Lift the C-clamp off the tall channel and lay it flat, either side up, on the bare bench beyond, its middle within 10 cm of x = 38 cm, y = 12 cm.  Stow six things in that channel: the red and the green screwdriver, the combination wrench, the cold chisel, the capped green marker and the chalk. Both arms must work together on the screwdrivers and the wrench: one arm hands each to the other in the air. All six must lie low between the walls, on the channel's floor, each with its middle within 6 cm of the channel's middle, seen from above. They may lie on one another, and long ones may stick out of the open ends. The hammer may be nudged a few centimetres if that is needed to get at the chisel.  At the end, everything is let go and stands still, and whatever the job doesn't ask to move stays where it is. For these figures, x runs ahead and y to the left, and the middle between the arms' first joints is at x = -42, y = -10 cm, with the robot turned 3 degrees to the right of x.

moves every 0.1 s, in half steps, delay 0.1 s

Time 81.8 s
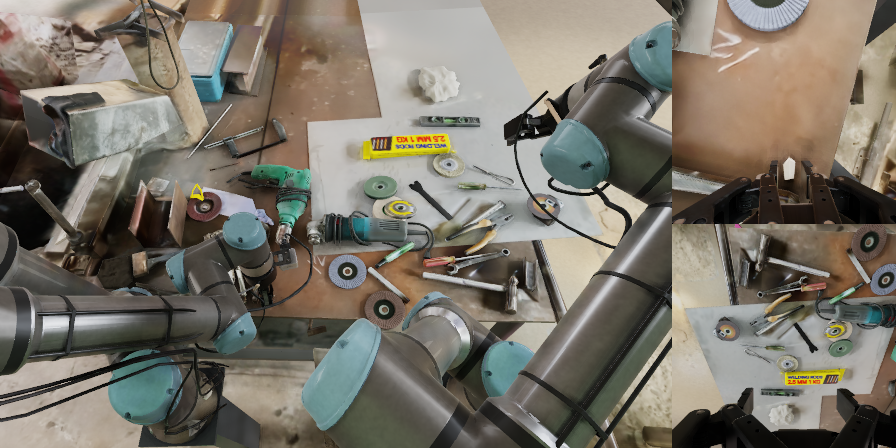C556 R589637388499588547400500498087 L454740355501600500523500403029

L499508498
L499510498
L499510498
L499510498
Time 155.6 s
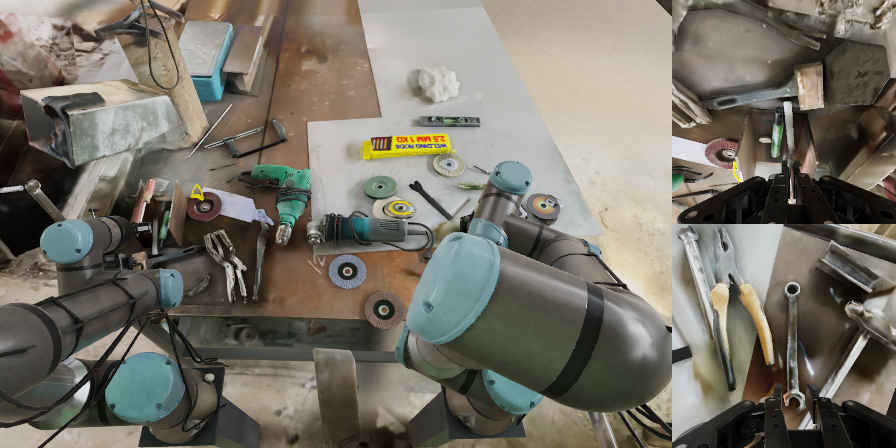C556 R583729377500600500531500405030 L371714391491579560401500486006

R499528498 L499550511
R499522498 L500542508
R499522498 L500542506
R499524498 L500542508
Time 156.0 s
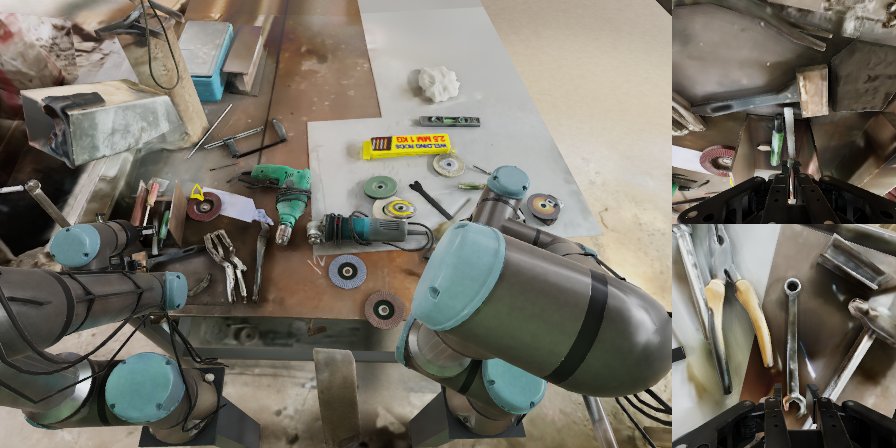C556 R583732376500600500531500405030 L371720392491579560401500486006

R499526498500498500500 L500544508
R501526498 L498546509
R501528498 L498548509
R501528498 L498550509
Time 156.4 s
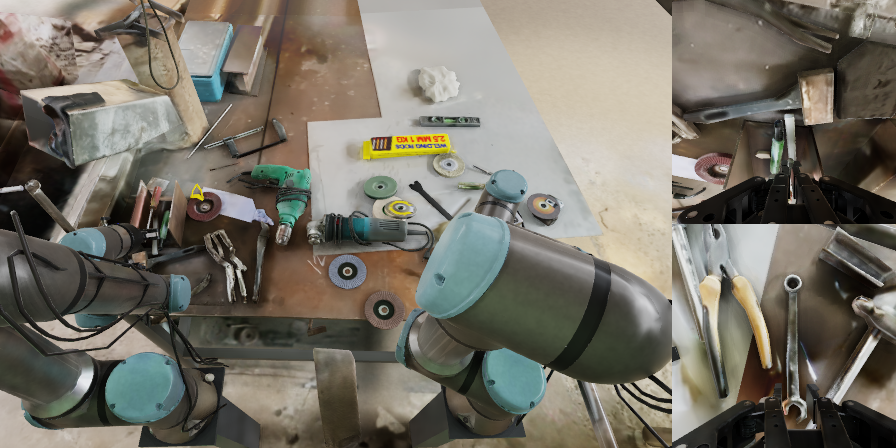C556 R583735376500600500531500405030 L370725393491579561401500486006

R499528498 L498548509
R500528500 L500544508
R500528500 L500540508
R500524500 L500532506
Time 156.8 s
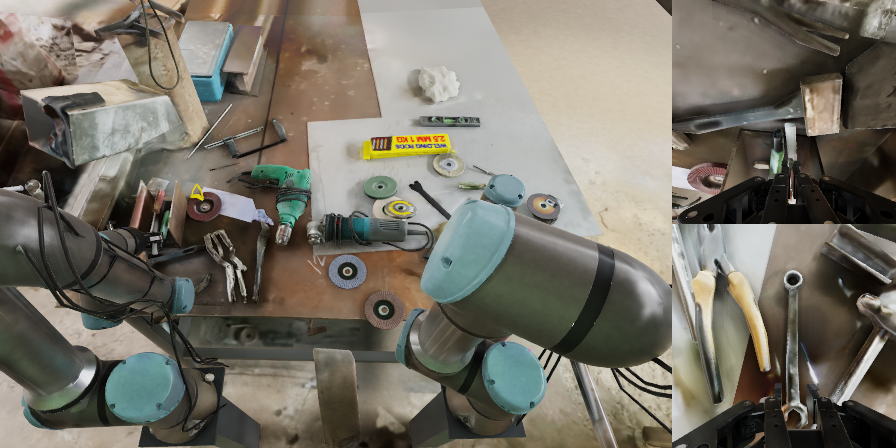C556 R583738376500600500532500405030 L370730394491579561401500486006

R500520500 L499524504
R500514500500498500470 L501516504500500500514
R500510500500498500470 L501510504500500500510
R500506500500498500470 L501506502500500500510
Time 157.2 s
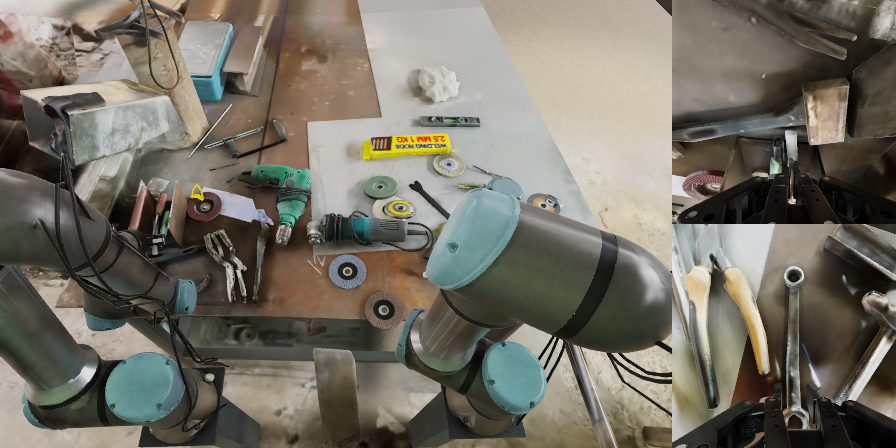C556 R583741376500600500532500405030 L370733394491579560401500486006

R500504500 L501504502500500500510
R499502498500500500480
R500500500 L500500500
R500500500500500500508
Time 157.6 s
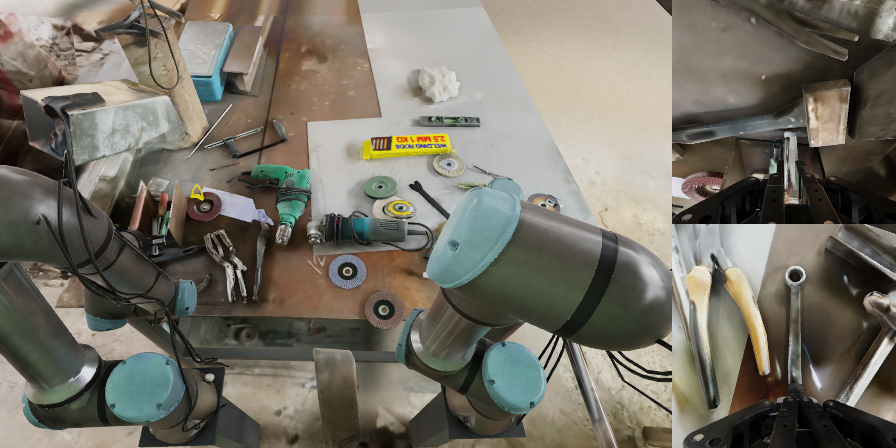C556 R583741376500600500532500405000 L370734395491579560401500486015

R500502500500500500508
R500502500500500500508
R500500500500500500528 L501492498
R500500500500500500523 L500484494
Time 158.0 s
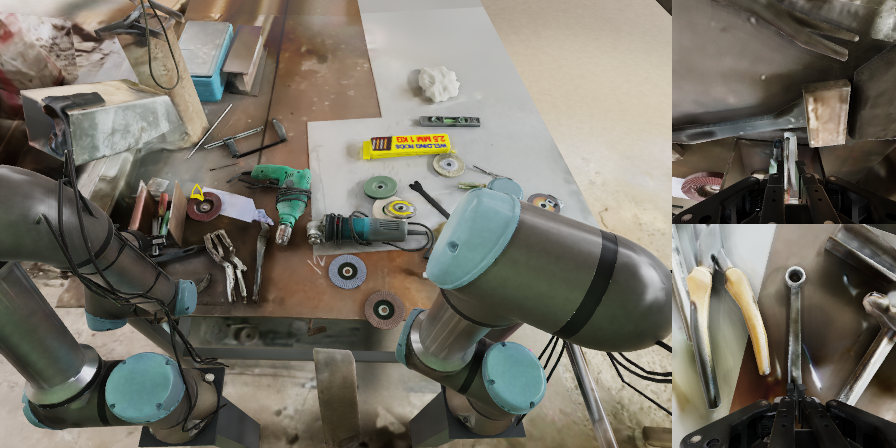C556 R583741376501600501532500405005 L370734395491579560401500486015

R500500500500500500520 L501474489
R500500500500500500520 L502466485
R499502498500500500510 L501462481
L502458479
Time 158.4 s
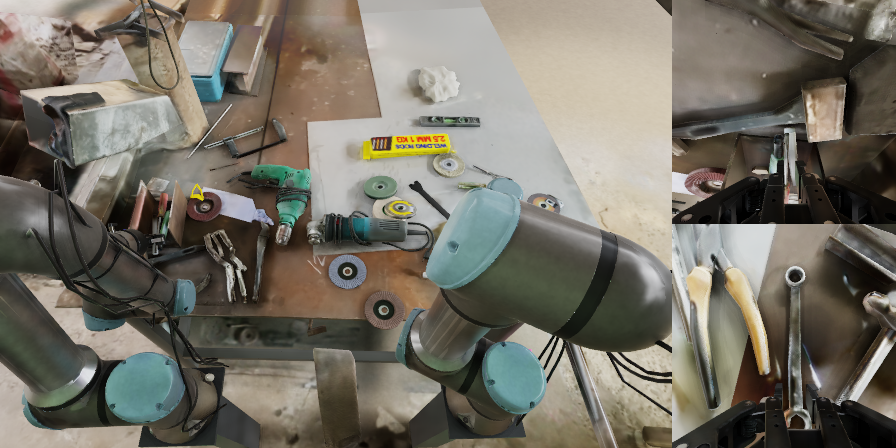C556 R583741376501600501532500405028 L370731394491579560401500486015

L502456479
R499502498 L502456479
R500504500 L502456479
L502456477
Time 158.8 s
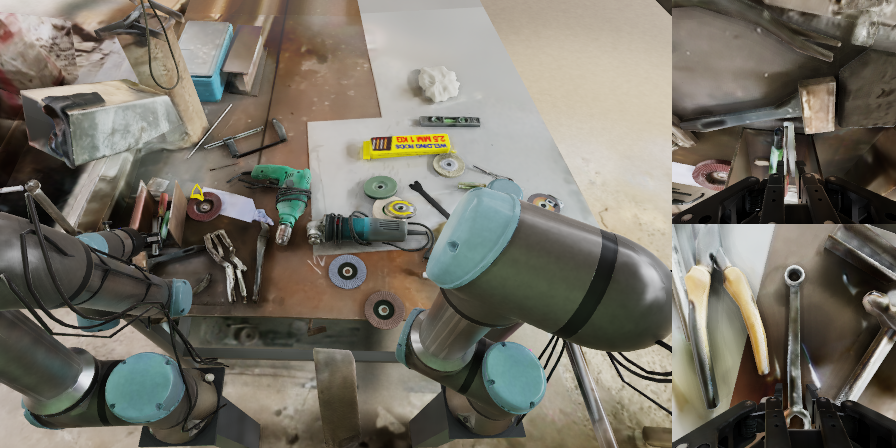C556 R583741376501600501532500405028 L371727392491579560401500486015

R500504500 L502456477
L502456477
R500502500 L502454479500500500515
R500502500 L502454479500500500515
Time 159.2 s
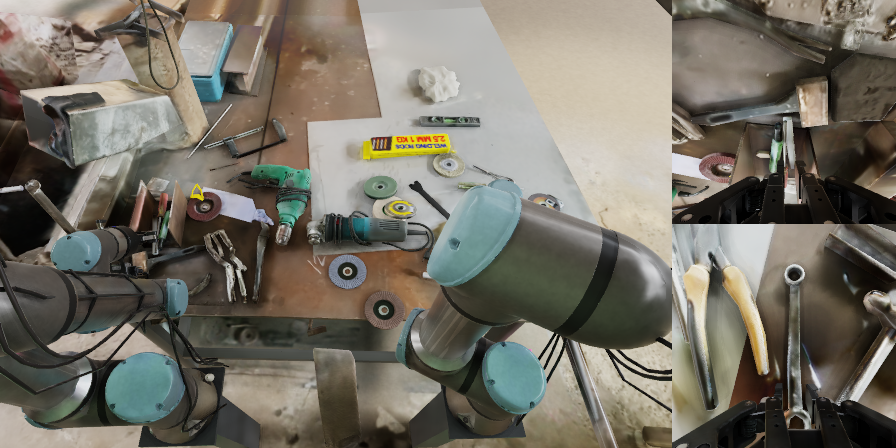C556 R583742376501600501532500405028 L371721389491579560401500486015

L502454479500500500515
L500454479500500500515
L500454479500500500505
R500502500 L501460481
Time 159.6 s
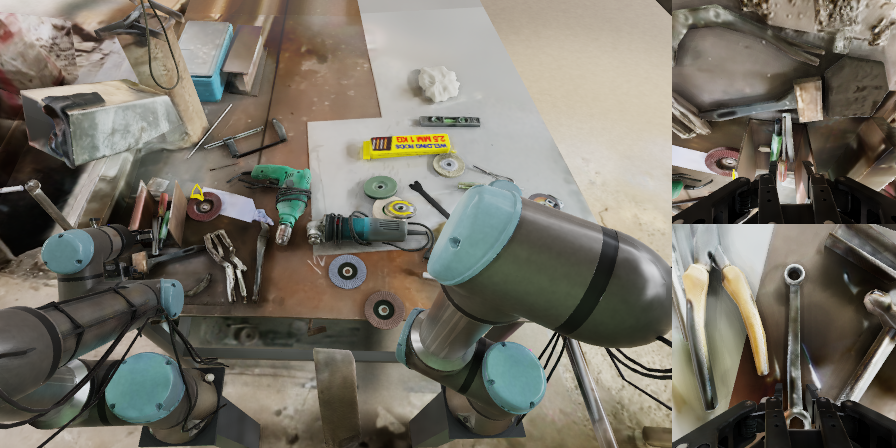C556 R583742376501600501532500405028 L371715387491579560401500486030

L501470487
L500482492
R500500500498500501472 L501490496
R500500500498500501472 L499494498
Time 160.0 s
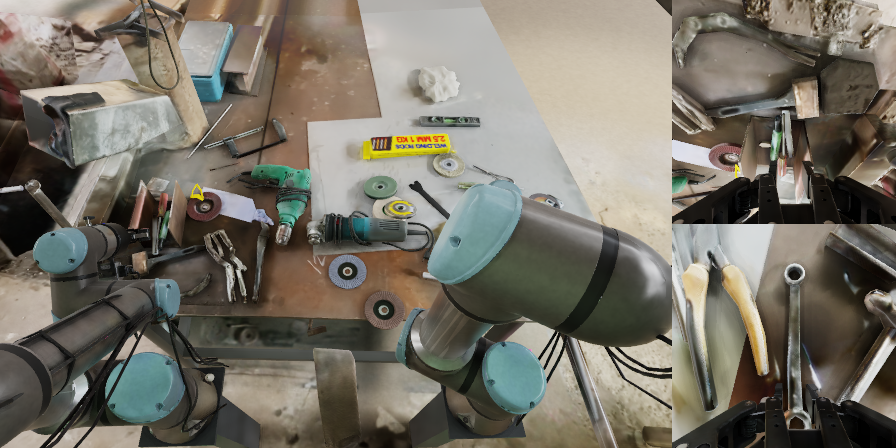C556 R583742376501600501532500405028 L371711385491579560401500486030

R500500500498500501472
hold
R500500500500500500482
R498500501500500500484
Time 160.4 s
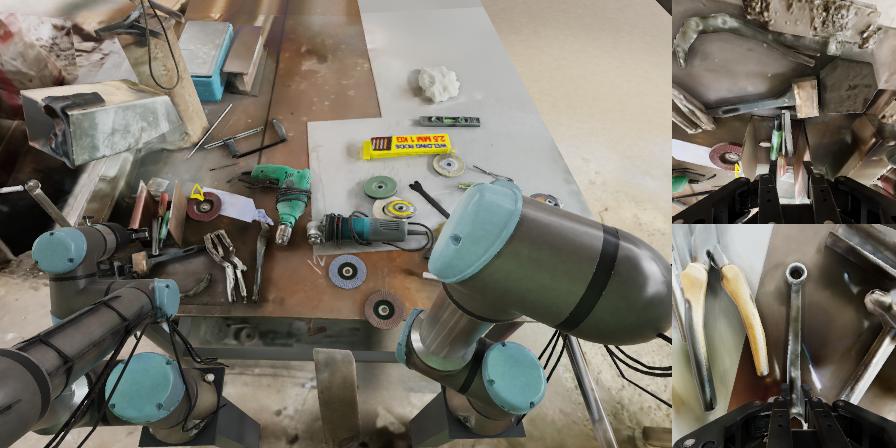C556 R583742376500600500532500405015 L371711385491579560401500486030

R498494501500498500484
R498488501500498500484
R500478500
R501470502
R501466502
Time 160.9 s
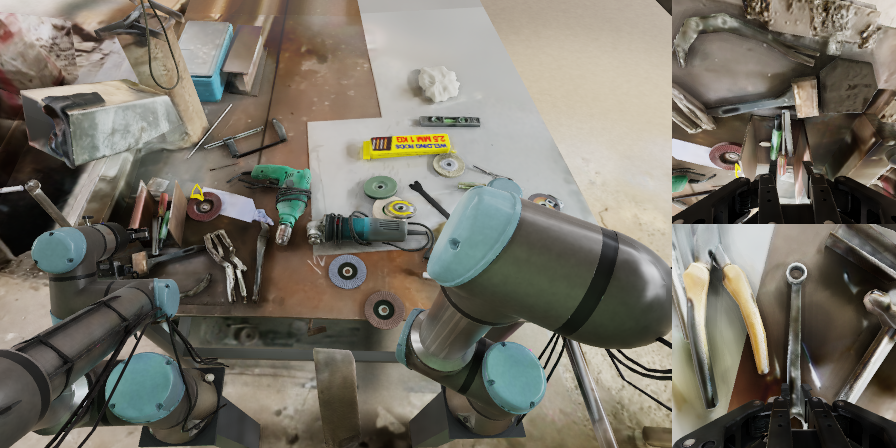C556 R583741376500600499533499405015 L371711385491579560401500486030

R501466502
R500468500
R500470500
R500472500
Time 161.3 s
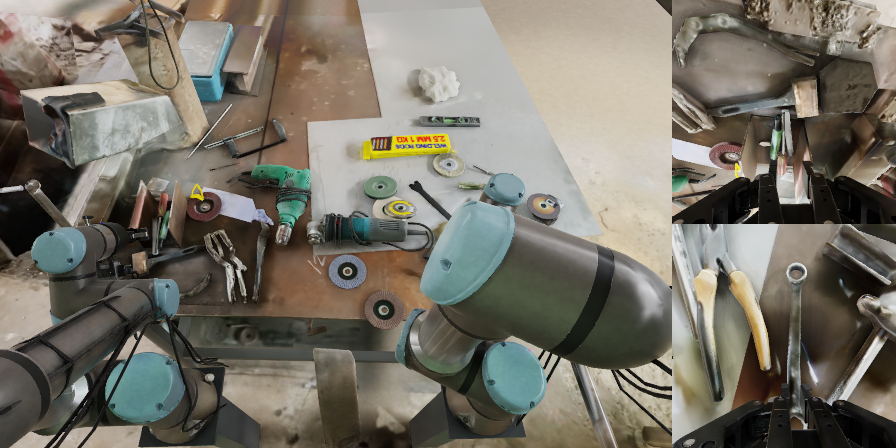C556 R583737376500600499533499406015 L371711385491579560401500486030

R500476500
R500478500
R500480500
R502482501
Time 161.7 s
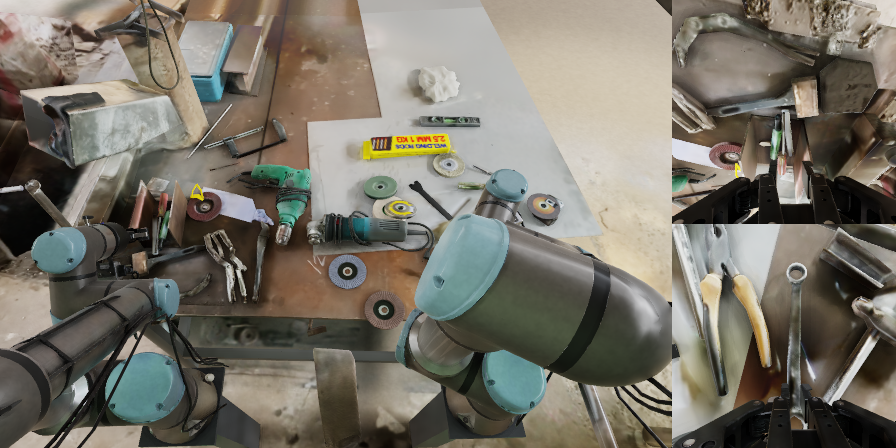C556 R583734376500600499533499406015 L371711385491579560401500486030

R502482501
R502484501
R500486500
R500488500
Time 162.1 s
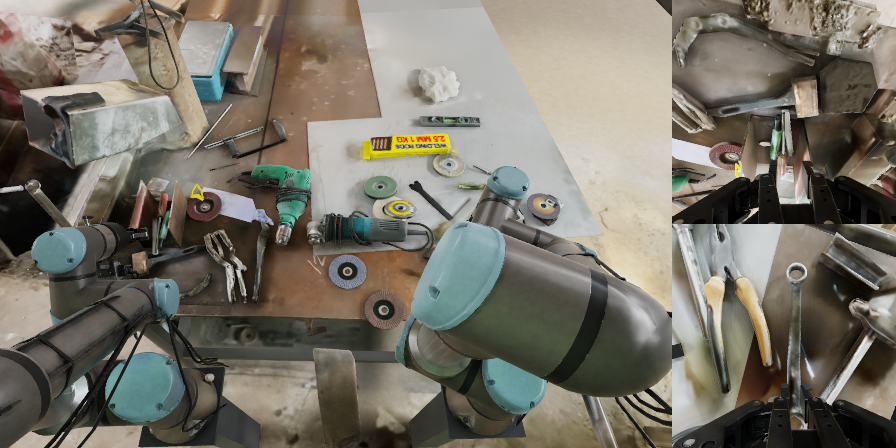C556 R583732376500600499533499406015 L371711385491579560401500486030

R500488500
R500490500
R502490501
R502490501
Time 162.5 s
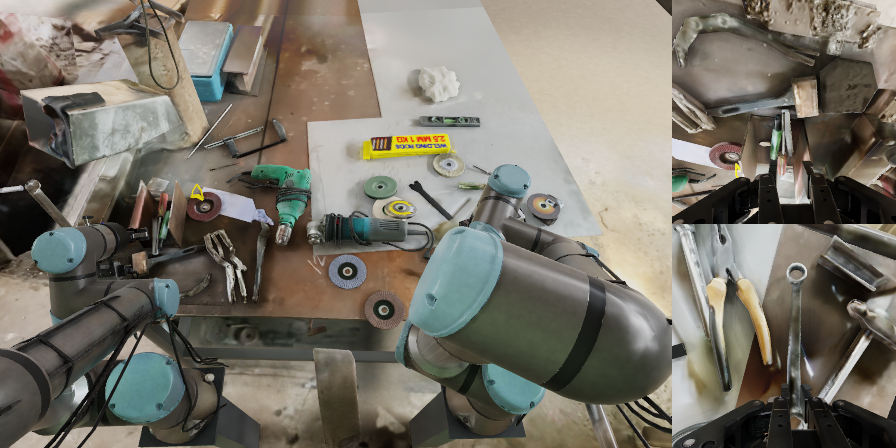C556 R582731376500600499533499406015 L371711385491579560401500486030

R502490501
R500490500
R500490500
R500490500
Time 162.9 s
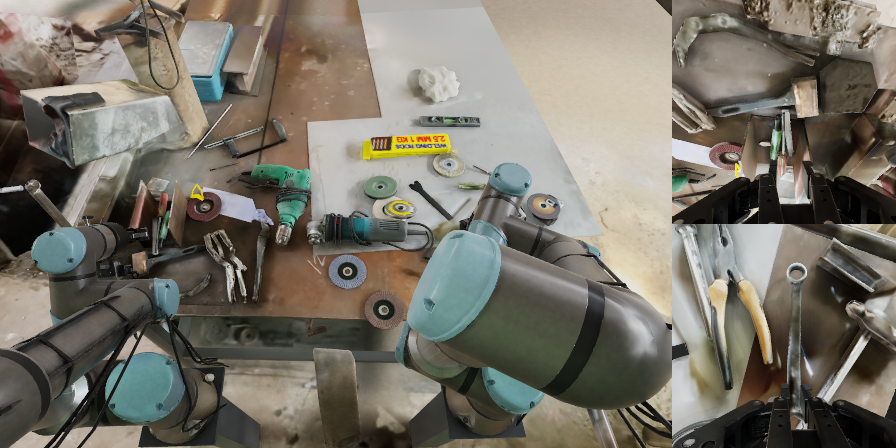C556 R583730376500600499533499406015 L371711385491579560401500486030

R500492500
R502492501
R502494501
R502494501
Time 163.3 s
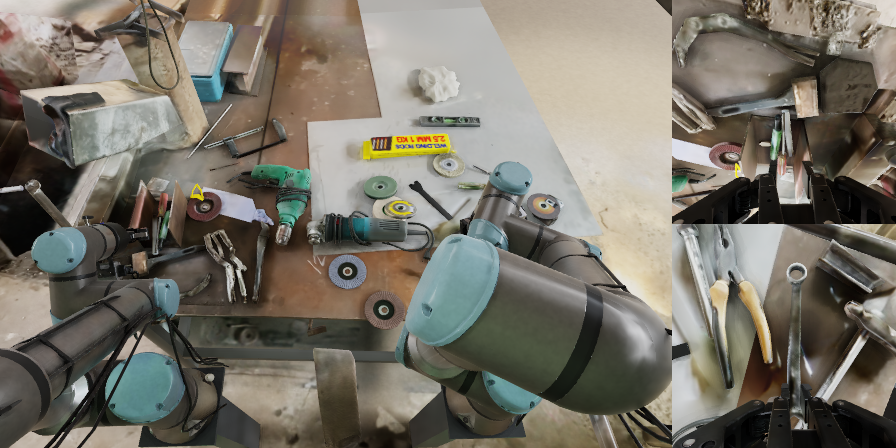C556 R583729376500600499533499406015 L371711385491579560401500486030

R500496500
hold
hold
hold
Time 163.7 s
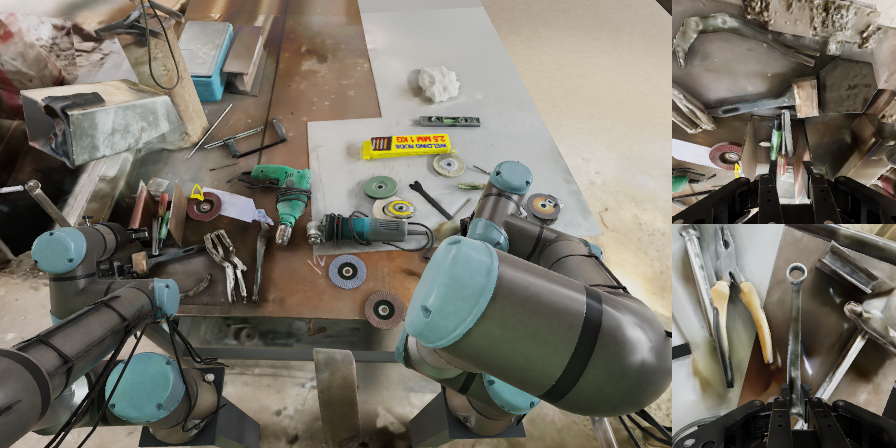C556 R583728376500600500533499406015 L371711385491579560401500486030

R501498502
R495498504502492499490
R488496510500484500490
R479492514500470500490
R469488522500456500490
R458486527500444500490
R447484532500430500490
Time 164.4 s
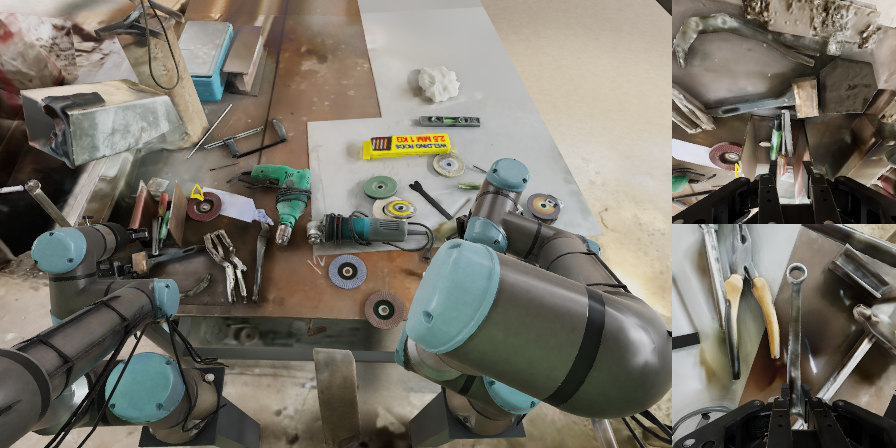C556 R580727378500600500543500410015 L371711385491579560401500486030

R437482535500420500490
R426480538500408500490
R416478539500400500490
R405476540500392500490
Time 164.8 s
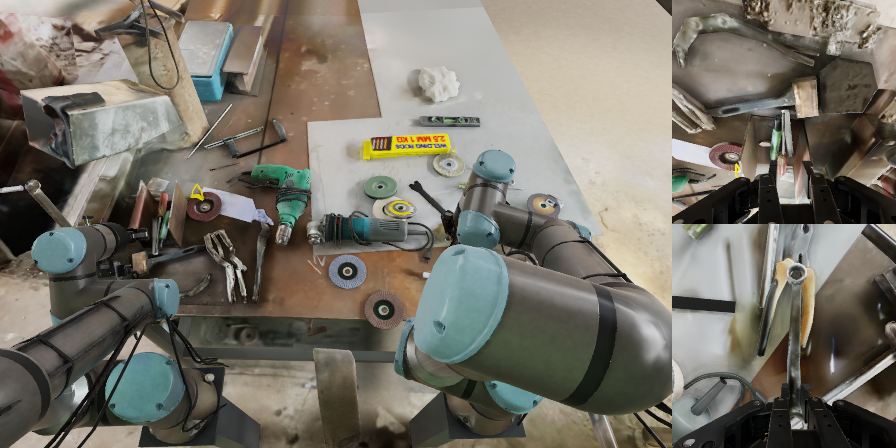C556 R573725382500600500569500428015 L371711385491579560401500486030

R397474540498384501490
R388472539498378501490
R381472535498374501490
R373470530500370500490
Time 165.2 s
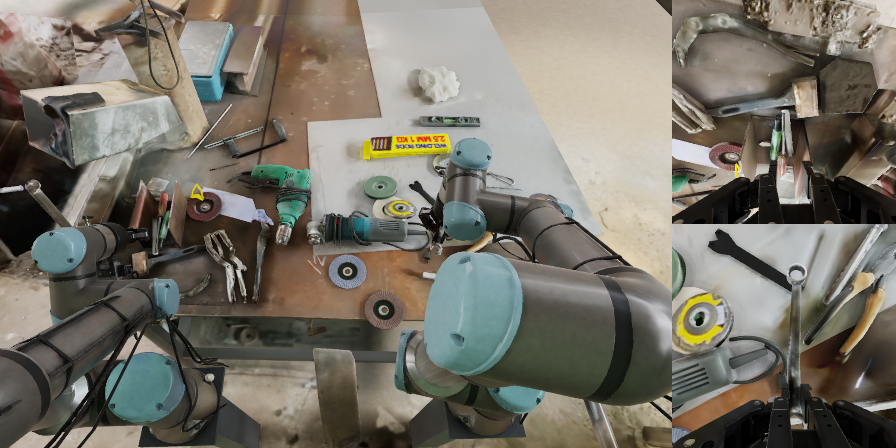C556 R562722387500600500594500467015 L371711385491579560401500486030

R365470524500368500490
R362472519500368500490
R358472514500368500490
R356472506498370501490
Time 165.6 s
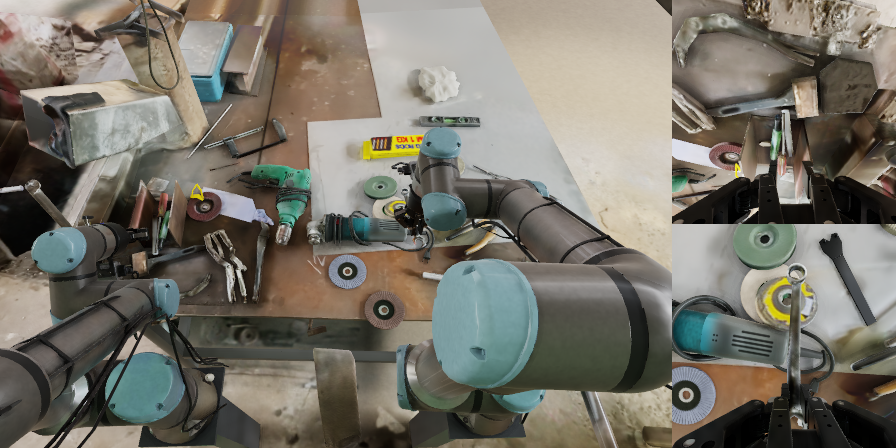C556 R548719390500600500599500514015 L371711385491579560401500486030

R356474500498372501490
R359474495498376501490
R364476490500380500490
R368478484500386500490
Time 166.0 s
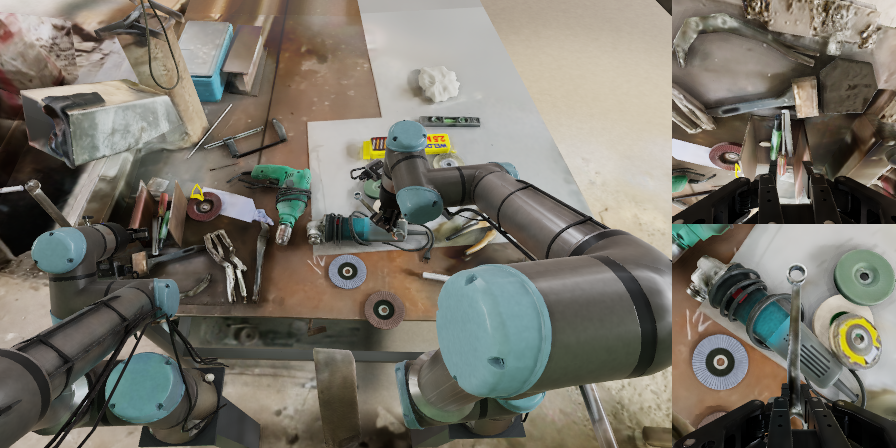C556 R529715391500600500574500568015 L371711385491579560401500486030

R375480480500394500490
R385482477500402500490
R397484476498412501490
R410486476498424501490
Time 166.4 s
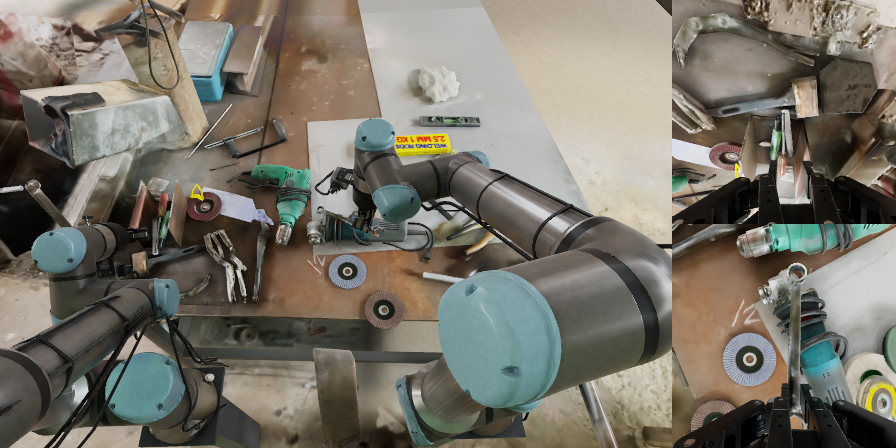C556 R514712389500600500537500593015 L371711385491579560401500486030

R423490479498436501490
R439492482500448500490
R454494486500462500490
R470498490500476500490
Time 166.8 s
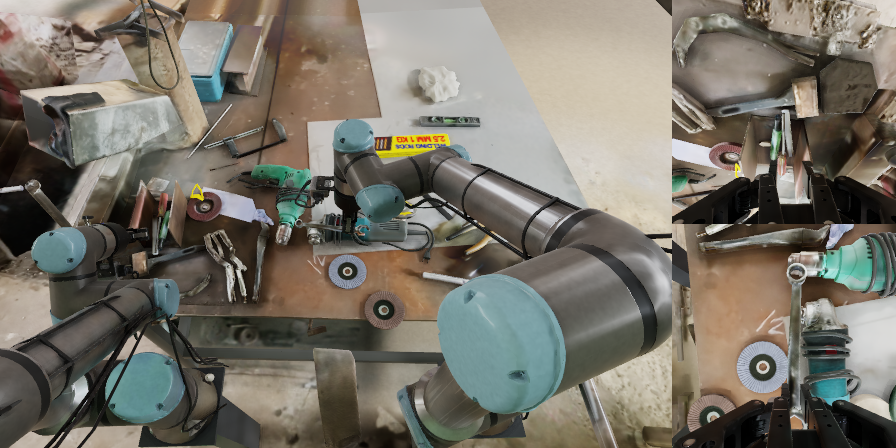C556 R505710386500600500509500600015 L371711385491579560401500486030

R484500494500486500490
R491500496500494500490
R496502499
hold
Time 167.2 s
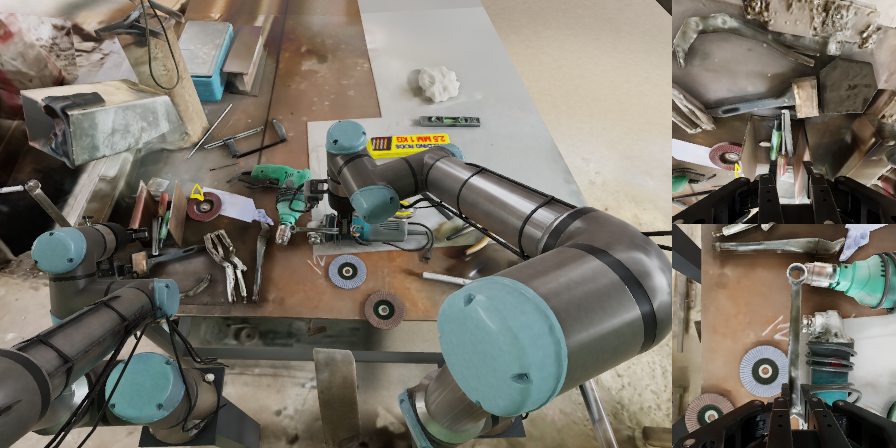C556 R502710385500600500502500600015 L371711385491579560401500486030

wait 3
L509502504500504500500
L535502515496518501500
L573506531494538500500
L622508546490562501500
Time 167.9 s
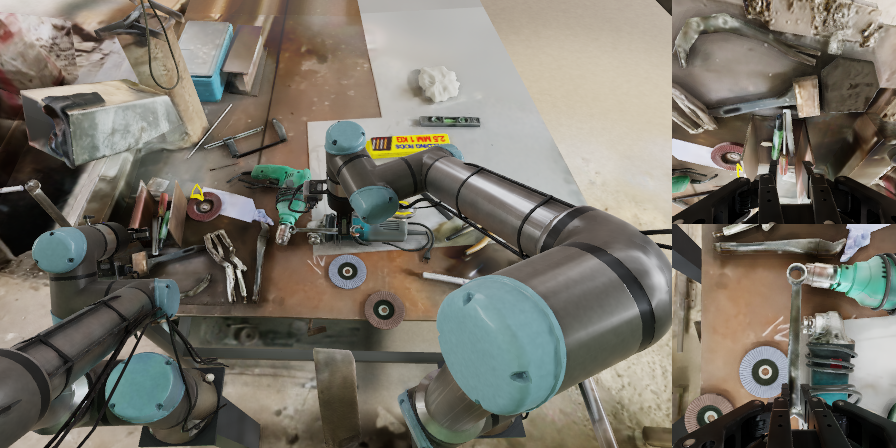C556 R502710385500600500501500600015 L372711385493579560401500488030

L671508559490586501500
L718506562490608501500
L755502555491626498500
L707500538495602497500
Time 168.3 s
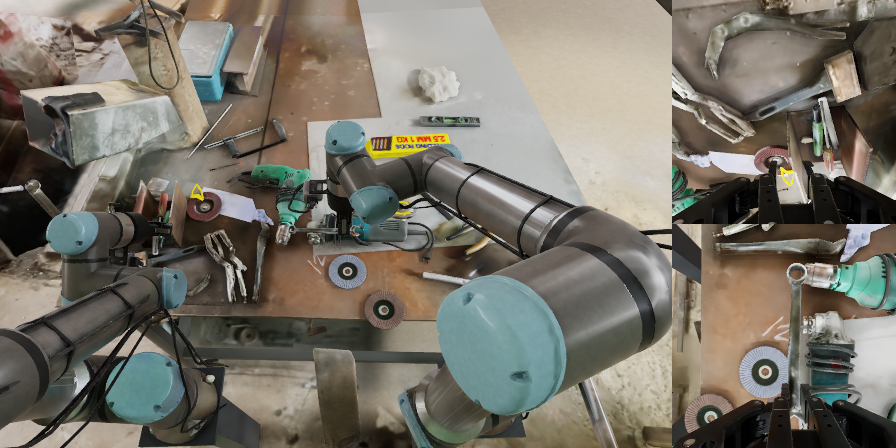C556 R502710385500600500501500600015 L391712392511582556402499520030

L726494524496610495500
L742488509502616491500
L767482493505628488500
L714484490505604490500
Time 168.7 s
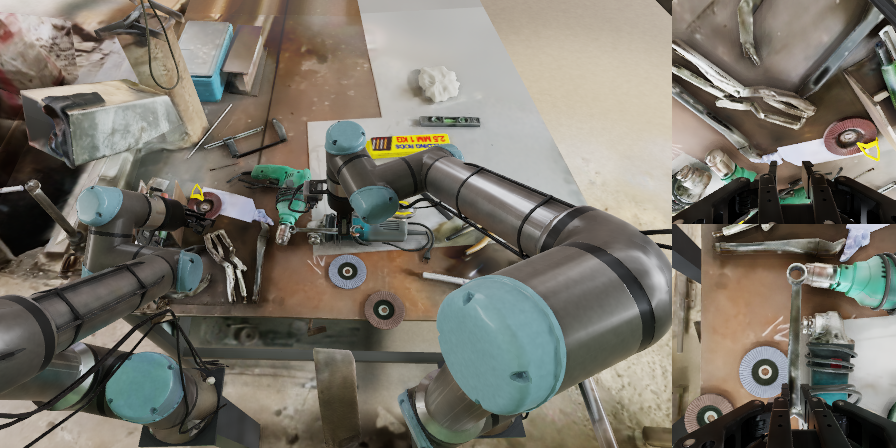C556 R502710385500600500501500600015 L419712395537582543422502563030

L717478474508606485500
L712474462510602483500
L711468451510604478500
L699466446510598478500
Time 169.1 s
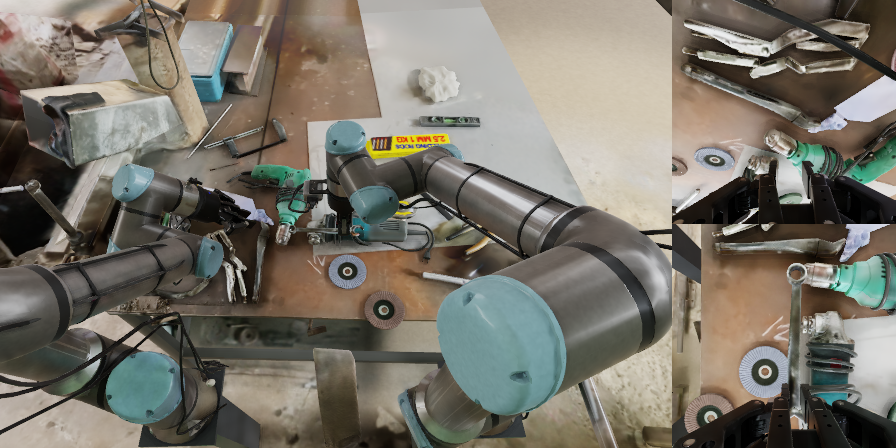C556 R502710385500600500501500600015 L446709393557579524459503591030

L670468449510584478500
L627474457508562483500
L583482470505540488500
L547490482502524493500
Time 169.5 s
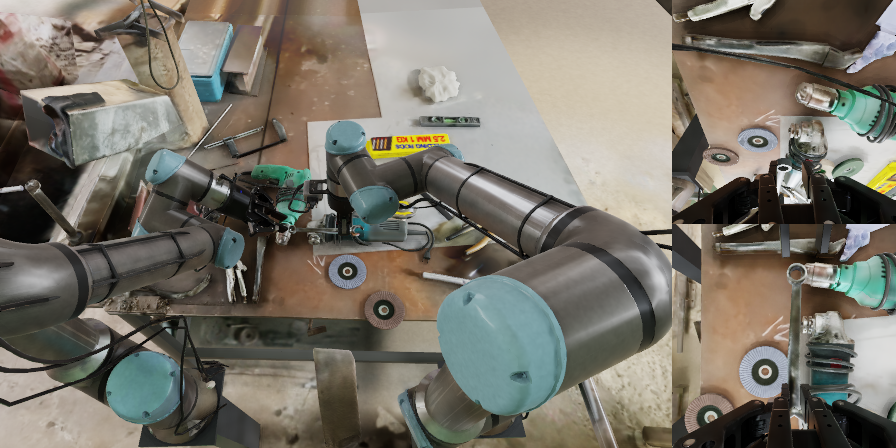C556 R502710385500600500501500600015 L467705387569573504494501600030

L524494491501512496500
L512498497501506498500
L506498498
hold
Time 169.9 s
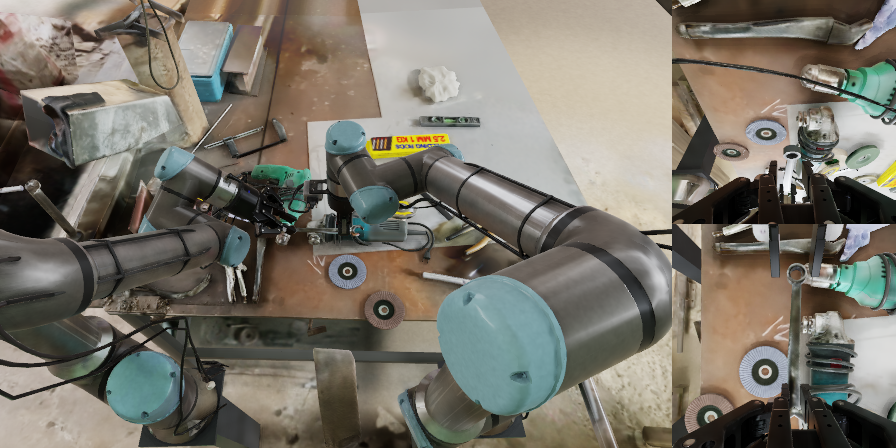C556 R502710385500600500501500600015 L471704385570571500501500600030

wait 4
L509510502
L517518501
L523526502
L529532500
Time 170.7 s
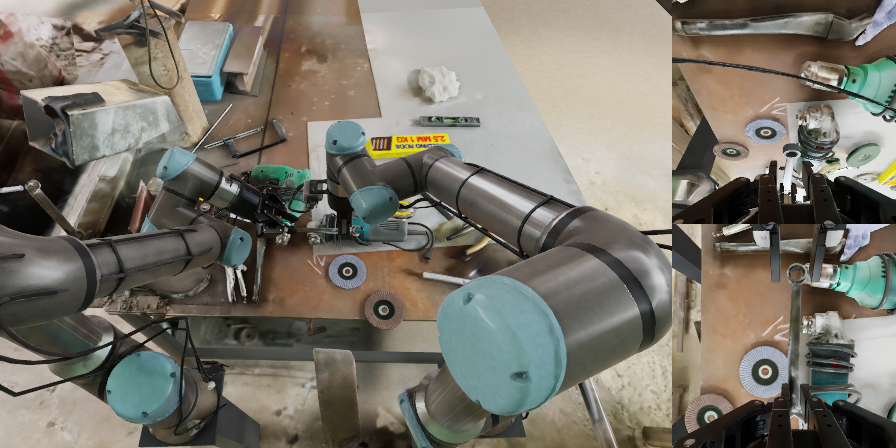C556 R502710385500600500501500600015 L472705385571571500501499600030

L530536497
L532536497
L526530497
L520524498498500501470
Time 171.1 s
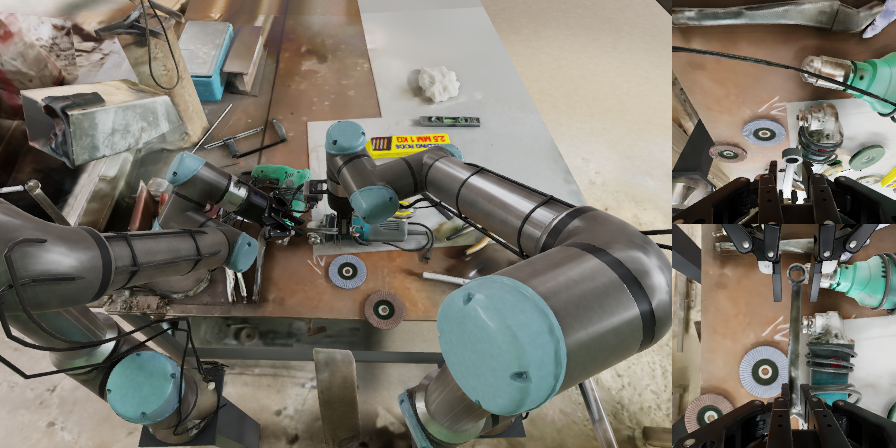C556 R502710385500600500501500600015 L476708386571571500501499600030

L514518498498500501470
L508512500498500501470
L504508499
L502506499500500500481
